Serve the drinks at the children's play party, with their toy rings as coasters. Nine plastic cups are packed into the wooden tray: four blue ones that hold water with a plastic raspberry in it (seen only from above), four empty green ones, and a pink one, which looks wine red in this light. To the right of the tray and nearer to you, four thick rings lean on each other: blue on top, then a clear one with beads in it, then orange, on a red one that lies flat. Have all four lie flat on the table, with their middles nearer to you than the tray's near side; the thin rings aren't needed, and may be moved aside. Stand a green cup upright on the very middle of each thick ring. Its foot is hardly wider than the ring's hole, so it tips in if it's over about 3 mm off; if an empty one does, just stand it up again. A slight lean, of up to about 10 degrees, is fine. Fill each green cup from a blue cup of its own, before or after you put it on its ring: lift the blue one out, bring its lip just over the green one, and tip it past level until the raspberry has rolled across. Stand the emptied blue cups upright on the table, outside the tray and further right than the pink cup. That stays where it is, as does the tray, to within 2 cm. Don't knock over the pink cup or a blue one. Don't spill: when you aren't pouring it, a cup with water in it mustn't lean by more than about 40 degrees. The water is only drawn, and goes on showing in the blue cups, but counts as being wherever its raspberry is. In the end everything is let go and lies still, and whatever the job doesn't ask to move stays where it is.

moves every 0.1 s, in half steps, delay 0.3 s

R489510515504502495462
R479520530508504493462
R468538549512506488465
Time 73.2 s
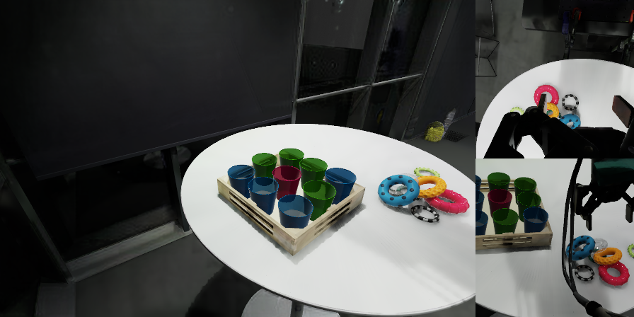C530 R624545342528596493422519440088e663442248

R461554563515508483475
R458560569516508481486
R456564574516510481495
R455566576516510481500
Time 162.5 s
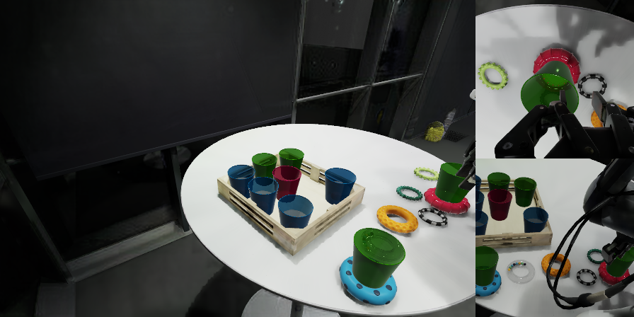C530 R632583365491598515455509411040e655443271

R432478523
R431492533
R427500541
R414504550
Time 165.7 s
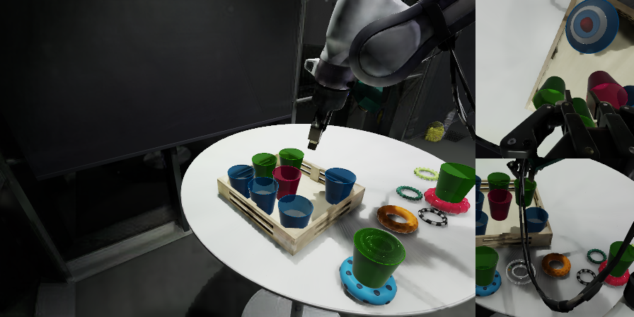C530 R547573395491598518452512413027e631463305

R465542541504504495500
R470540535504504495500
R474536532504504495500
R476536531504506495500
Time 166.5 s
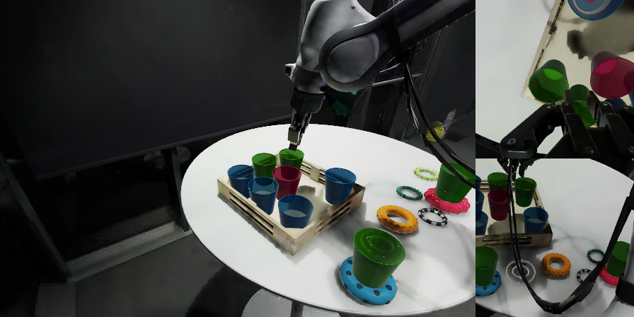C530 R538576400491598518451512413027e625471310

R492532521504504495500
R495532520504504495500
R495530520504504495500
R498530519504504495500
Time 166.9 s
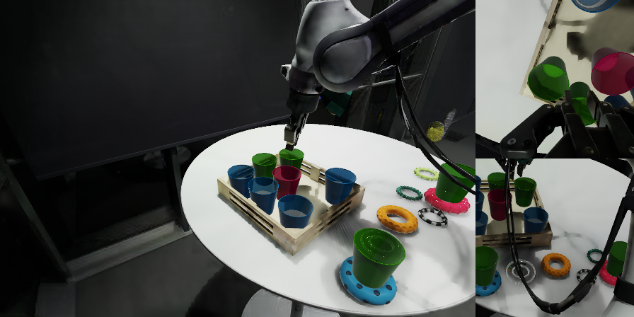C530 R536577401492598518452512413027e623473311

R495528515
R495520511
R497510507
R497500505
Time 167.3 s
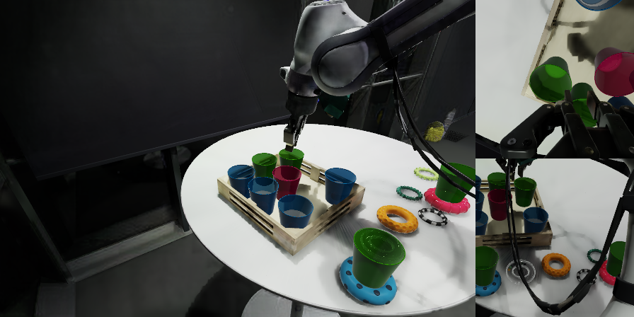C530 R536579402494598519451514414027e622475312

R501494503
R503494499
R504496497
R504498495
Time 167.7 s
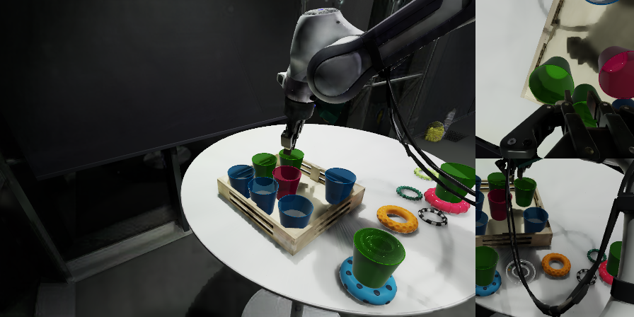C530 R536581404494598520450514415027e621477313

R504498495
R504498495
R504498495
R504498495
R504498495
R499522502
R496542509
R491556514
R486560520
R481550522
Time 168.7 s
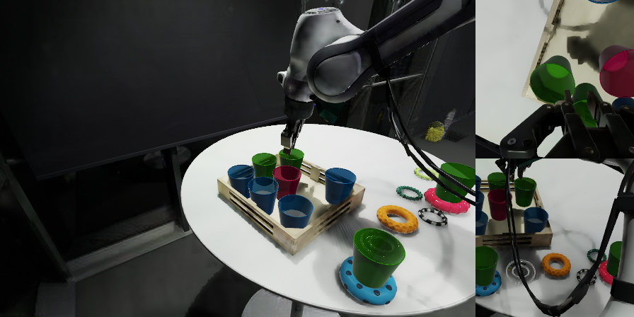C530 R536582404494598520450514415027e621477313

R478542523
R478536523
R479532521
R482530520
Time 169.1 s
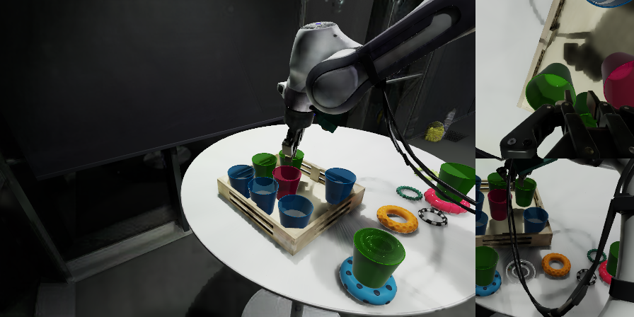C530 R537589404496598518450514414027e620480315

R482528520
R482524520
R482522518
R484522515
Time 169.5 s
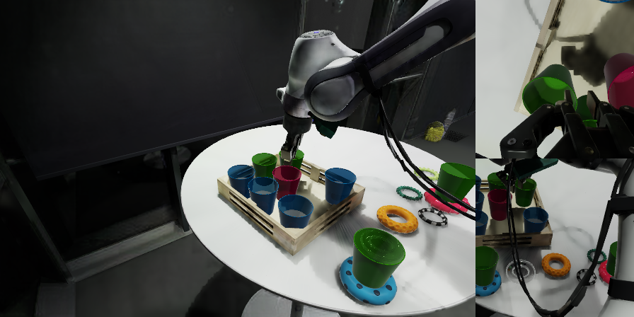C530 R537592405496598518450514414027e619482316

R484520515
R485516513
R485514513
R485510513
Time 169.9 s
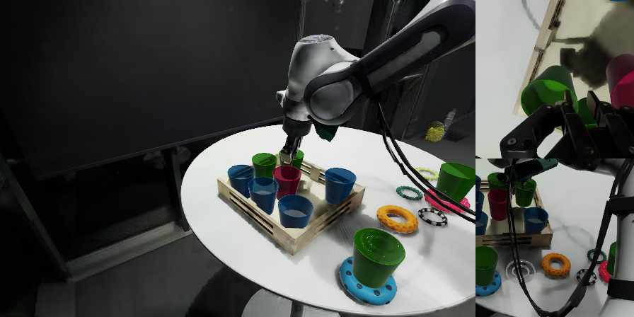C530 R537594405495598518451514414027e619483316

R485510513
R485510513
R486510511503500504473
R489508508501500503473
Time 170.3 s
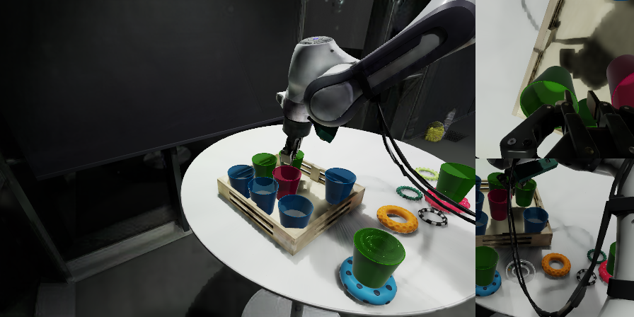C530 R536594405495598519451514414027e619484316

R495504506502500501476
R497500505500500500486
hold
hold
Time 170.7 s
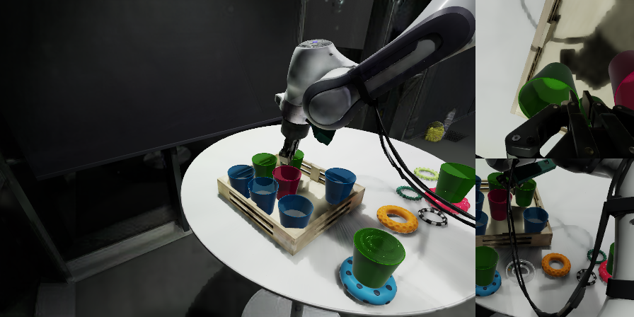C530 R535596406494598520450514414005e618485317

hold
R502498496
R503498495
R503498495
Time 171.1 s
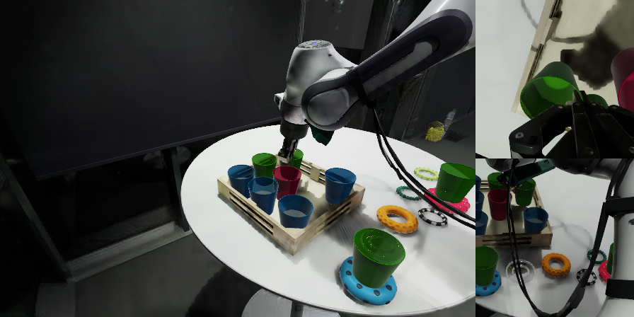C530 R534596407494598520450514414004e618486317

R503498495
R502498496
R504498497
R504498497
R502498496
R502498496
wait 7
R503478495
R506456492
R512418484499502502497
R520388476499504502497
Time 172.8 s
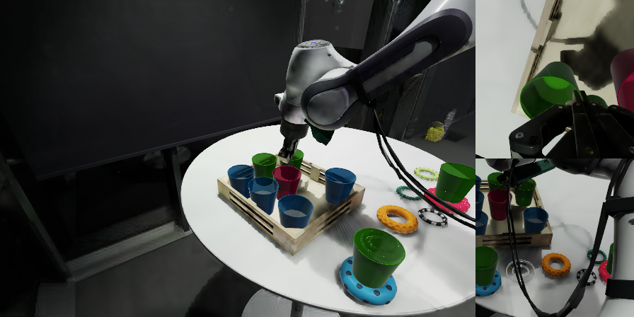C530 R535596407494598520450514414004e618485316

R537370460499508502497
R552364447497510501497
R572378428497512501497
R585392414497514501497
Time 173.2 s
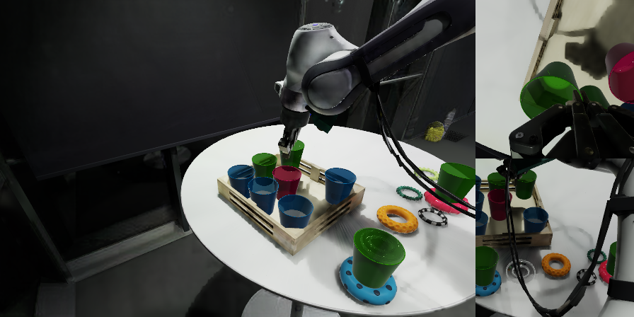C530 R535582406494598520449514415004e620478313

R591422411498514499497
R592446409498514499497
R588464413500512500497
R587478415499512502497
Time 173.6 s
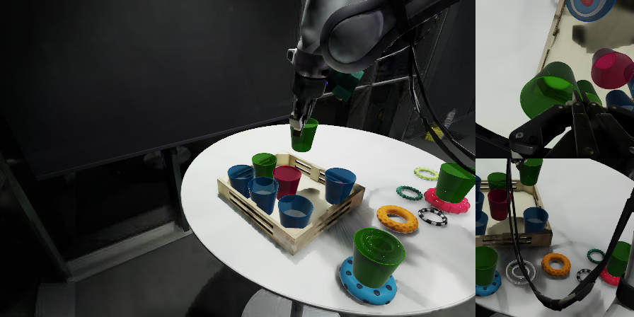C530 R543564397495598520445514418004e627464304

R585486419500512504497
R581490423502512505497
R580498425504512506497
R578504424504512506497
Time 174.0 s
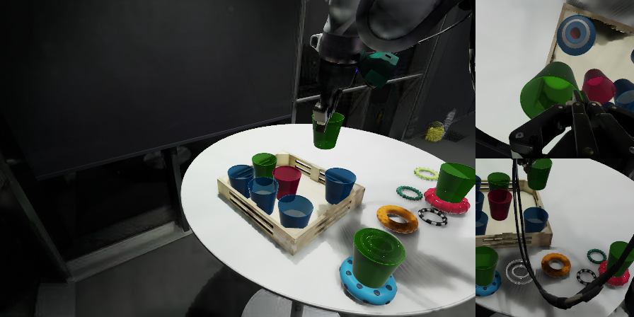C530 R554559386498598518441513420004e635454293

R576510425504512506497
R575518427505512507497
R573524431505512507497
R571528434505512507497
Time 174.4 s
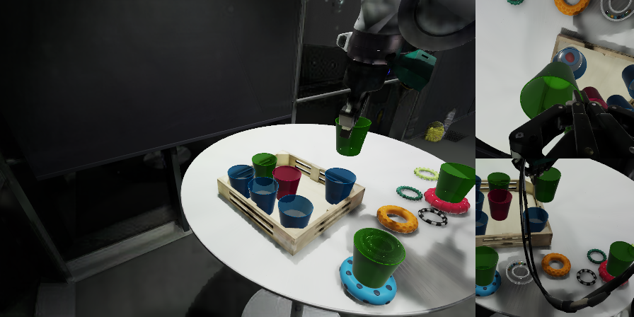C530 R566560375499599517438512423004e641448283

R570536438505512507497
R567542443505512507497
R563548446506512505497
R556556453506512505497
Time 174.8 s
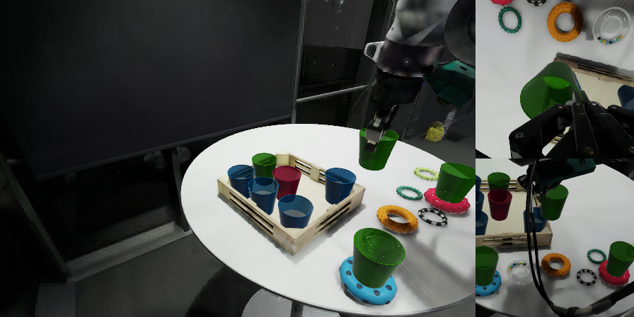C530 R576565365499599517434512425004e645445275

R547560462506510505497
R539558474506510505497
R532548484506508505497
R520542496506506505497
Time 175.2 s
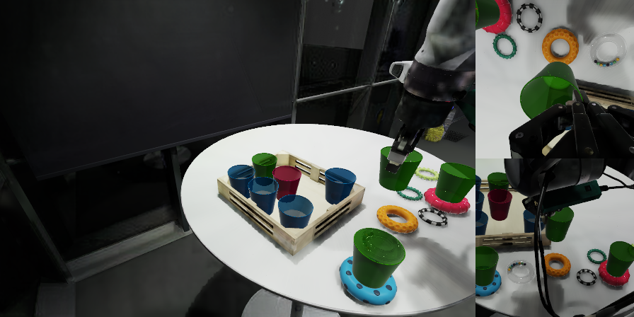C530 R584574356500599516431511429004e648443271

R509538504506506505497
R503534508506506505497
R497534510506504505497
R497532512504504506497
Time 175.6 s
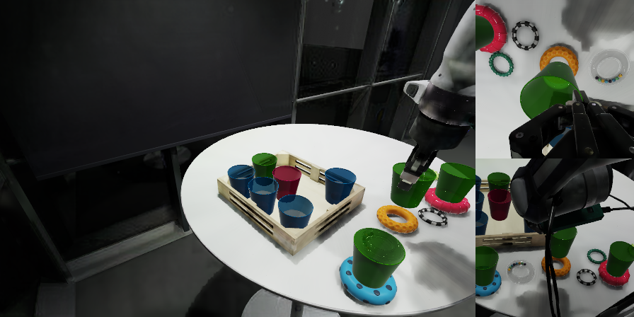C530 R589580352500599517429512431004e648443272

R495530511504504506497
R495528511504502506497
R495526511504502506497
R495522511504502506497
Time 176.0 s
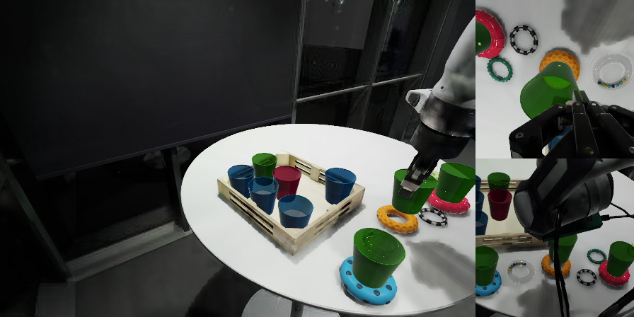C530 R589584351500599517428512432004e647444274

R494518513504502506497
R492512512504502506497
R492508512504502506497
R492506512504502506497
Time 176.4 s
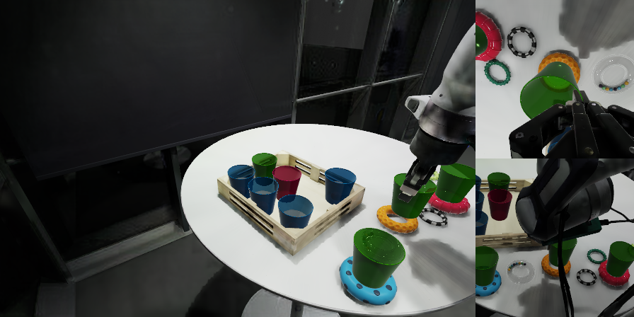C530 R590587351500599517427512432004e646445276

R492506512505500504497
R496508509
R497506505
R498504504
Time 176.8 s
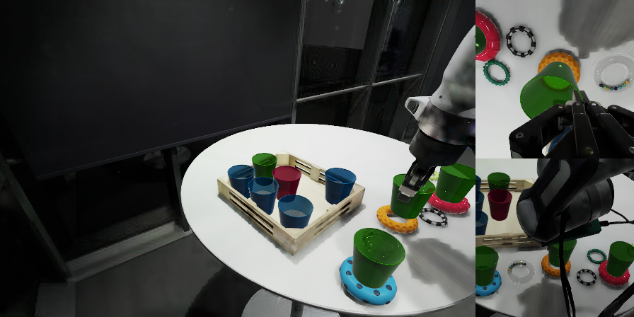C530 R589587352499598518427512433004e646445277

hold
hold
hold
hold
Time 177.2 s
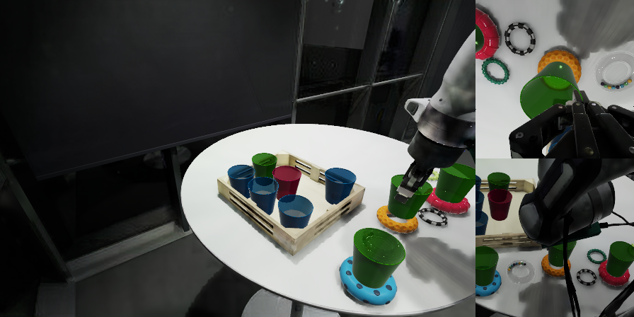C530 R589588353498598519427512433004e646445278

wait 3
R499504502
R499510502
R497512501
R497516501
R496516500
R496516500
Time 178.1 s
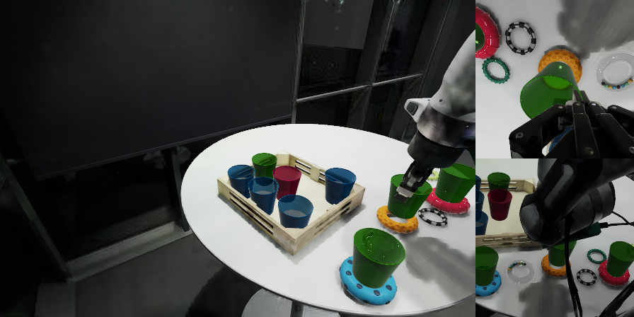C530 R589588353499598519427512433004e646445278

R496514500
R496512500
R495512502
R495508502
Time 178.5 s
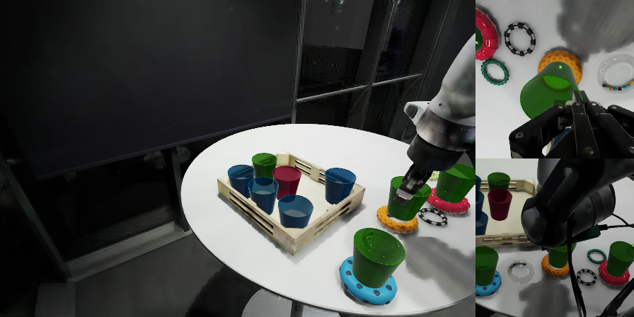C530 R589590353499598519427512433004e645446280

R496508500
R496506500
R496504500
R496504500
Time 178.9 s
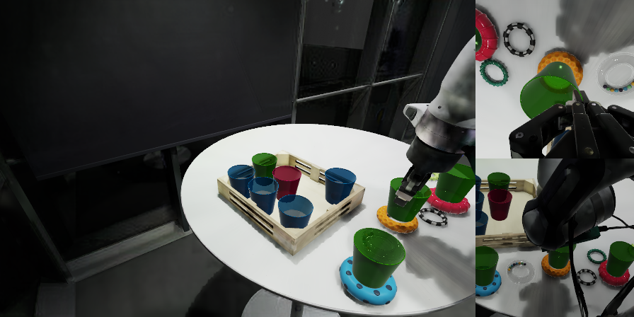C530 R589591353499598519427512433004e645446281

R496504500
R496502498
hold
R501500498500500500537
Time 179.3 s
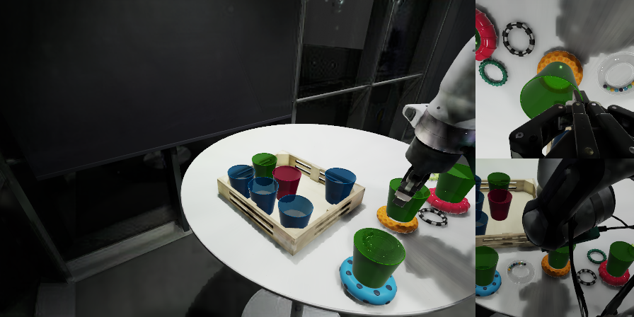C530 R589591353499598519427512433004e645446281

R501500498500502500537
R501500498500502500536
R501500498500500500532
R501500498500500500522
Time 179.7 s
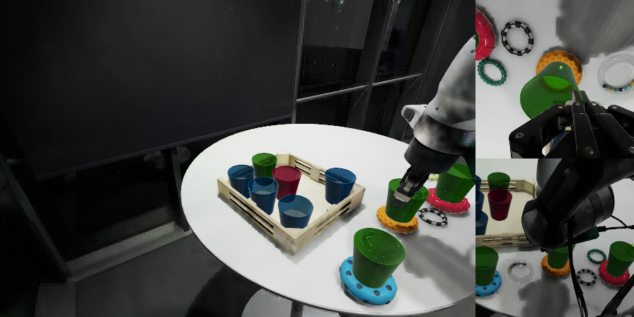C530 R589591353499598519427512433009e645446281

R502500501500500500513
hold
hold
hold
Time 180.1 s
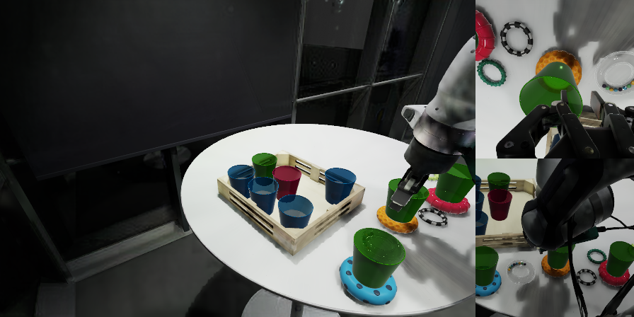C530 R589591353499598519426512433040e645446281

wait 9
R503480493
R506460487
R497422488498500504500
R490386489499500506500
R476388504497500505487
R464402520497500505487
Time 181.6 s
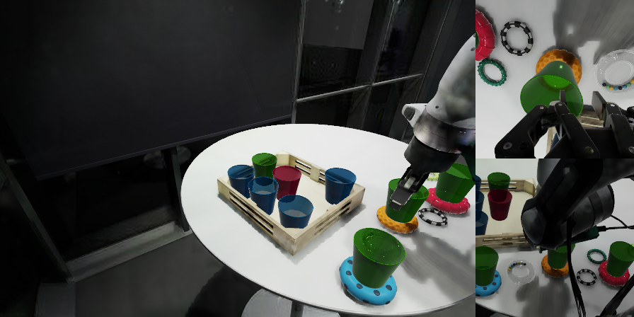C530 R588589354497598519426510434040e646446279

R453428533497500505490
R442456543495500506500
R432476550493500505500
R426488553491500505500
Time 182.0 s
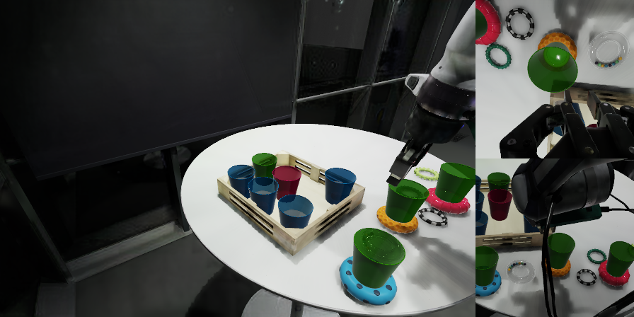C530 R583574358492598520424508435027e648444272

R420500557488500506500
R415506561488500506500
R414508563488500506500
R414512563489500508500
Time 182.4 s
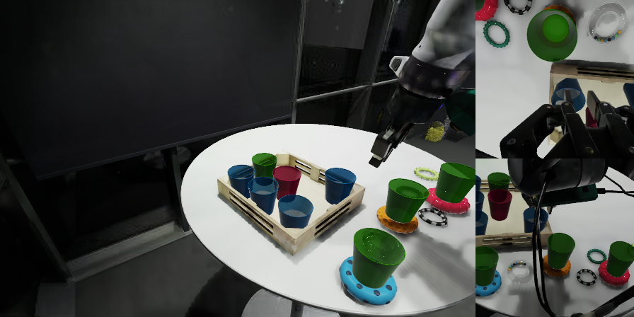C530 R575570366489597521423505436027e645445277

R413512565489500508500
R414512563489500508500
R414514563489500508500
R413514562489500508500
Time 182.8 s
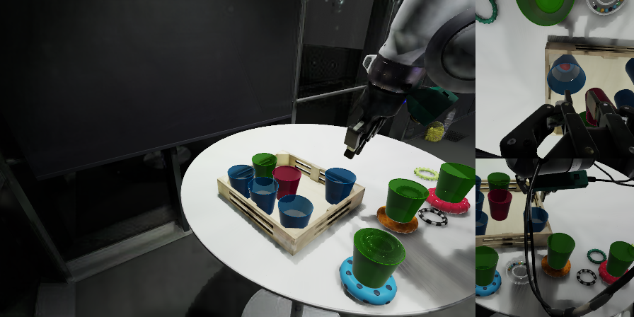C530 R565571377486597519422501437027e641449287

R413514562489500508500
R412516564489500508500
R412518564491500509500
R412518564491500509500
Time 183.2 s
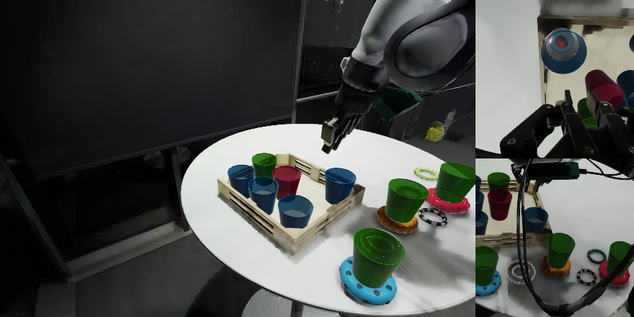C530 R555572387482597518421497438027e636456297

R412522564491500509500
R413520561489498508500
R420518555490498506500
R429514546492498507500
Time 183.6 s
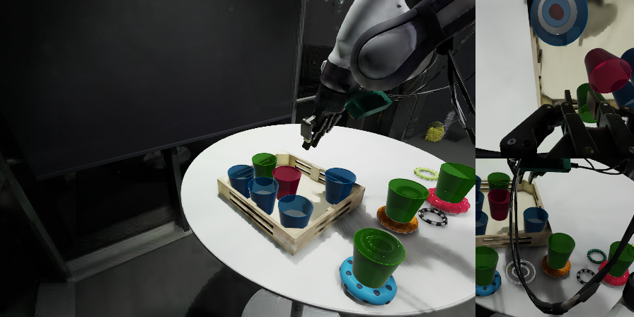C530 R545575397478596518421493439027e631464305

R439512535492498507500
R448510526493498505500
R456508519491498505500
R460504514491496505500
